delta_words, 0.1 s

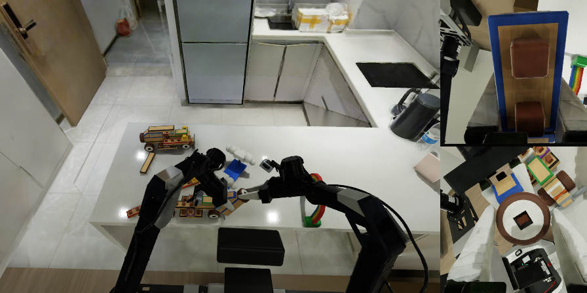R 94 730 393, -86 48 15, 44 55 71, 51. L 46 780 379, 60 76 -26, 4 29 96, 31. Camera 957, 0 77 64, 100 -1 0

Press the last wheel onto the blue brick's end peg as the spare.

R left 2 down 6 near 2 tipnear 1 close 40 L right 2 up 4 away 1 tipright 1 close 31
